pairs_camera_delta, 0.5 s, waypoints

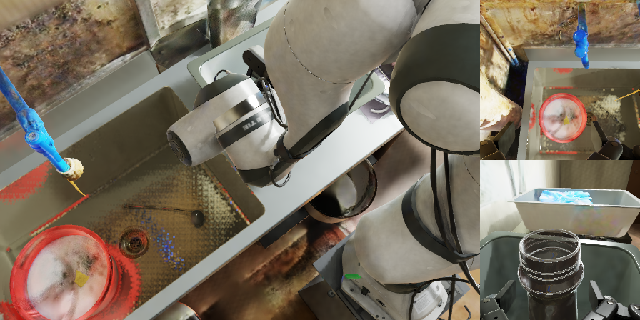R 137 -183 909, 68 -47 56, 68 69 -25, 86. L -401 154 529, -31 -8 95, 79 -57 21, 89. Camera 947, 0 -34 -94

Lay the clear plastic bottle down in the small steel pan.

R: position x=-1 y=+0 z=+1 rotation rx=-0.1 ry=-0.3 rz=+0.1 grip=-32
